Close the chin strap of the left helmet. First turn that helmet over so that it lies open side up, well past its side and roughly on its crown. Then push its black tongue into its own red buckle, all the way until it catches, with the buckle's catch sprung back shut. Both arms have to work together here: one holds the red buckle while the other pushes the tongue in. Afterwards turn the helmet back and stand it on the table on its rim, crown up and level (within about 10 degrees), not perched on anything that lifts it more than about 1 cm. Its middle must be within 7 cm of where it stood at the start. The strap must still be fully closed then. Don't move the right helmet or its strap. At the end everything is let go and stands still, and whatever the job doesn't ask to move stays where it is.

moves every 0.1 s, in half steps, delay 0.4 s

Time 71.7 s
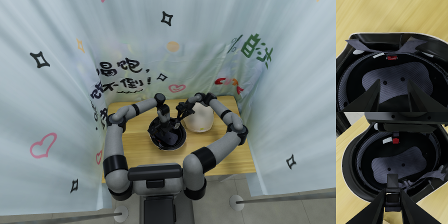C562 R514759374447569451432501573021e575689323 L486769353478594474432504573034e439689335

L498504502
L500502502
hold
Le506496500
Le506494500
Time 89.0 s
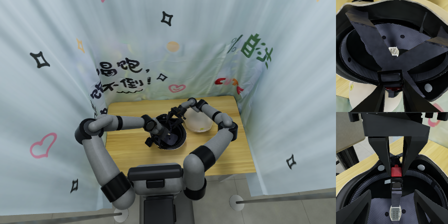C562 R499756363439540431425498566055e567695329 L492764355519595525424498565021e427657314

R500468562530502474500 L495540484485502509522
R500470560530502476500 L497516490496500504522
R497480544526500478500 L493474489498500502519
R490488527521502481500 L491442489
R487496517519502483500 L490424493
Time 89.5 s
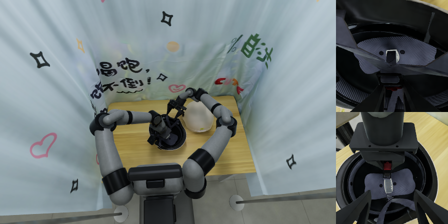C562 R501750375451565442423500564055e563685330 L492775356508599511425499566022e434664323

R493500508513500489500 L500448496
R484504501513498489500e480472495 L495452490
R478512495517500483500e479464491 L491440483
R469510490519498481500 L491420489500500500500
R462500491521498483500 L478426493504492500500
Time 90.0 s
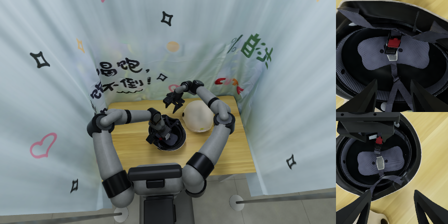C562 R499746384462582457424499565055e558675330 L490765356507599511424498566041e434658318

R468506494521500483500 L461438483504486502500
R473512490521500483500 L455442487504484504500
R471510490521500483500 L445448490504482506500
R470508492519498481500 L439452488504480506500
R468508492519498481500 L435454484504480506500
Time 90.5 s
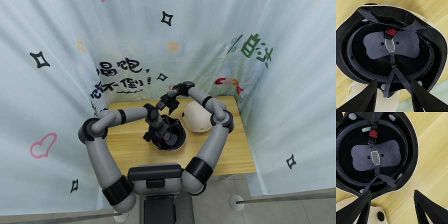C562 R493749381475592471424500565055e554668327 L486749353507599511421499562041e431650308

R480506495513498489500 L459470489504488504500
R480506495515498489500 L461470489504488504500
R480508497519502485500 L451464485504484504500
R471510490519498483500 L437452486506478506500
R473504490513496491500 L460468491504486504500
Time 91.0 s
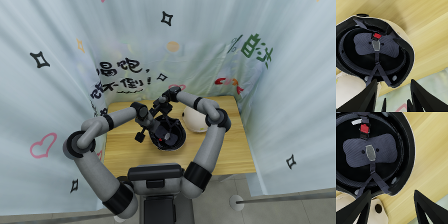C562 R486751378488598484423501564055e548661326 L473737352502599517413494548041e426643294

R480510497515498489500 L463470489502488504500
R482518501519502485500 L451462487502482504500
R466522492519498483500e459500509 L437450488506478504500
R471512490511496489500e473504508 L458464495506486502500
R472522496513498491500 L460468491504488504500
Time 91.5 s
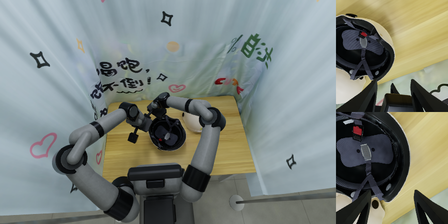C562 R482753377498600497425501566055e541658325 L464729349498598519407491537041e423641282

R470536502517500487500 L451464487502482504500
R462546495517496485500 L441454490506480504500
R468532494511496489500 L458466495504486504500
R488512505506500494500 L468474492502490504500
R501500512 L471478490502490502500
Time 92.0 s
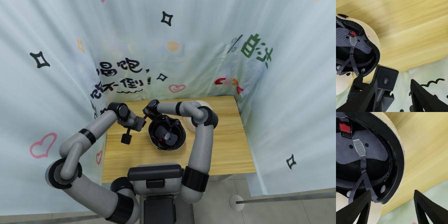C562 R476757376509599509425501566055e534658327 L453721347493598521404488523041e421640273

R505500510 L470478492502490502500e487508479
R503502508 L472480494502490502500e485508485
R503502508 L480484495500494502500
R505500508 L486488495500496502500
R504500504 L488490495
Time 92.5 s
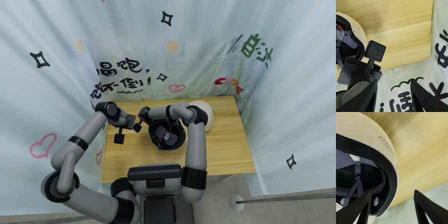C562 R471763374515598514424502564055e526661329 L444713346488597523402486511041e421641265

L490490495502498502500
L488492493500496502500
L488494493
L486494495500496502500e486508495
L488496495e484508497
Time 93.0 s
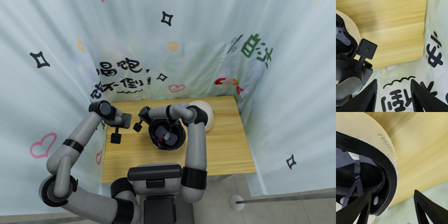C562 R471763375515598515424502565055e526661329 L440709346486596524401485506041e419642262

L496498496
L500502494
L500502494
L500502496
L500500496
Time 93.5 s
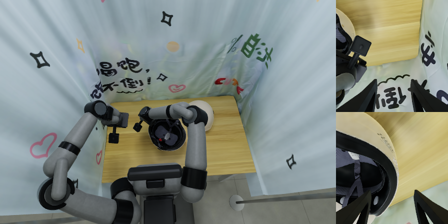C562 R471763375515598515424502565055e526661329 L437707346485596525401484502041e418643261

hold
hold
hold
hold
hold
hold
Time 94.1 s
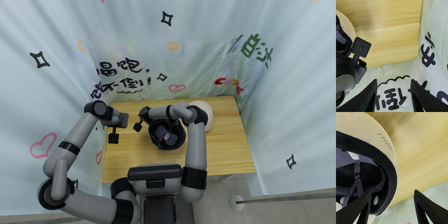C562 R471763375515598515424502565055e526662329 L437708345485596524401484503041e418643261

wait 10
R506516506500504500500
R509530511500506500500
R509534509500506500500
R502528500500502500496
R498522500
R500520500498500500500
R502514500
R500510500
R498510500
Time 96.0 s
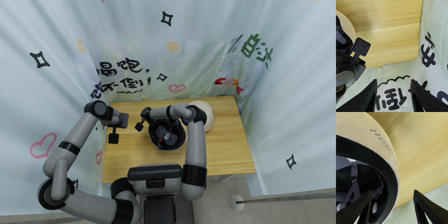C562 R474769377516598515427501568051e526665331 L437708345485596524401484503041e418643261

R498510500
R500512498
R498512498
R498510498
R498504498500500500460
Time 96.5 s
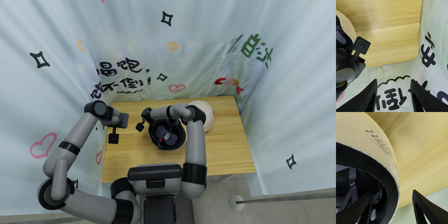C562 R474772378516598515427502569051e525667333 L437708345485596524401484503041e418643261

R498502498500500500460
R498500498500500500464
R496500498500500500483
R498500496500500500484
R498500498500500500484
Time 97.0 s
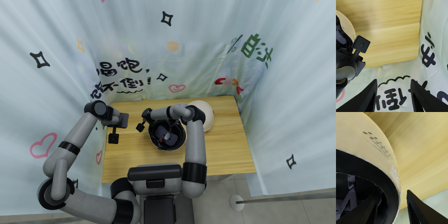C562 R474773378516598515427502569027e525668333 L437708345485596524401484503041e418643261

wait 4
R498466504511498513490
R495434508522498526490
R501424514528500530490
R507430522530502528490
R509442519528502528490
